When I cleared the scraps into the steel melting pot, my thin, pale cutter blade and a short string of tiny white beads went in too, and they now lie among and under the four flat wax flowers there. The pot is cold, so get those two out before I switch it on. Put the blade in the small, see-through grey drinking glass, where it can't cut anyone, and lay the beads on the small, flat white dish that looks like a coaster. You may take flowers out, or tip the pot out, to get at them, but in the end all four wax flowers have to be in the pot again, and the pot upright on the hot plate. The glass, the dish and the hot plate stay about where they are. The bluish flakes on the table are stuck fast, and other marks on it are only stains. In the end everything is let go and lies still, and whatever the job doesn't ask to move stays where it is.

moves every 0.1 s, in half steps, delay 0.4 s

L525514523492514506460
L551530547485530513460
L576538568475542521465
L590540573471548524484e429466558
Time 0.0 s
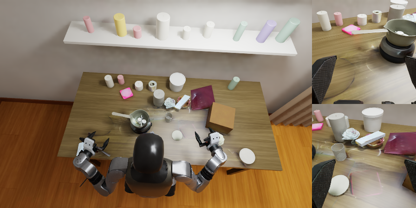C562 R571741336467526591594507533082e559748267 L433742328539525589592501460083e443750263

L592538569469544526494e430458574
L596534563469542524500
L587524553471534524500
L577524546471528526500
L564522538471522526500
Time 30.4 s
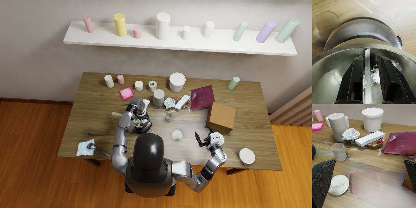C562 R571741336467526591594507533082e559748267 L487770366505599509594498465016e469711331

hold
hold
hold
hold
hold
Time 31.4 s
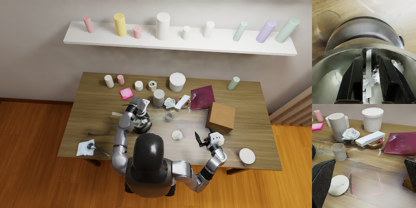C562 R571741336467526591594507533082e559748267 L486770366504599509594499465016e469711331

L500500500500502500495
hold
hold
hold
hold
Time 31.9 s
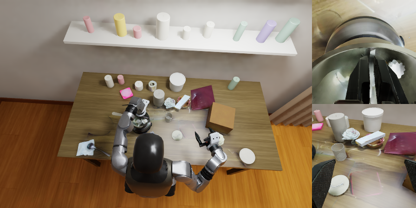C562 R571741336467526591594507533082e559748267 L486770366505599509594499465005e468711331

L500490500
L500480500502502500495
L500470500502504498496
L508462500504508492495
L506454500504512492495
L506444500505514490495
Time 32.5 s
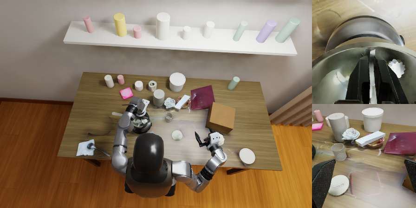C562 R571741336467526591594507533082e559748267 L486770366503600509593500464005e468711331

L506460500504510492495
L508480500502506494495
L510490499
L504492502
L506492502
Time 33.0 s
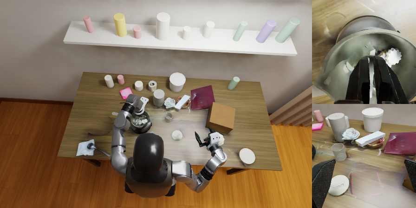C562 R571741336467526591594507533082e559748267 L484762366506599511591499459005e464708331

L508492502
L506494502
L504496502
hold
hold
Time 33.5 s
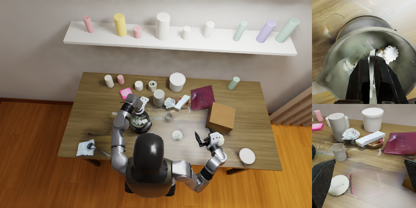C562 R571741336467526591594507533082e559748267 L485761366508599511590498457005e463707331

hold
hold
L500486502504504498496
L504472504508508494496
L522462507511514489496
